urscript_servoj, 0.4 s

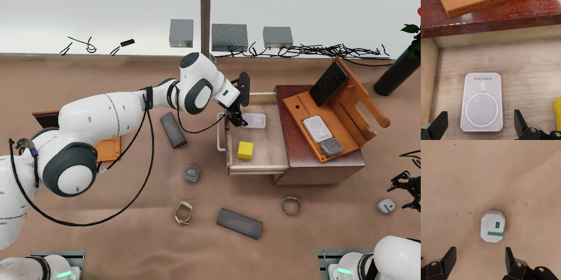R joints -23 -13 -17 -165 6 141 15, 243 -699 90, -8 21 -97, -86 -50 -4, 68. L joints -28 61 -29 -59 -6 139 61, 556 -160 159, -6 -62 -78, -99 10 0, 86. Camera 14 7 1021, 45 -3 -89, -1 -100 2
servoj([-0.4025, -0.2198, -0.3049, -2.8717, 0.0983, 2.4661, 0.2577]) # right
rq_move(59) # right
servoj([-0.4933, 1.0653, -0.5020, -1.0353, -0.1081, 2.4201, 1.0649]) # left
rq_move(6) # left

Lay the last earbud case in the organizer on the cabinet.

servoj([-0.4057, -0.1071, -0.3140, -2.8467, 0.1356, 2.5177, 0.2828]) # right
rq_move(58) # right
rq_move(7) # left
